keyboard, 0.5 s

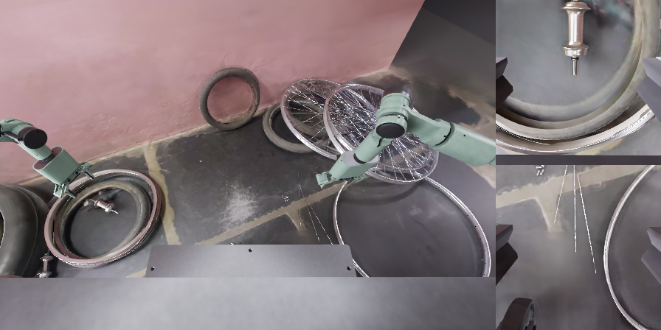R 284 688 393, -2 99 16, 99 0 15, 75. L -646 800 447, 0 100 0, 40 0 92, 75. Base. Camera 1008, -1 83 56, 100 1 0

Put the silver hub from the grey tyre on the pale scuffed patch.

R> f35 w1 L> d1 f33 w3
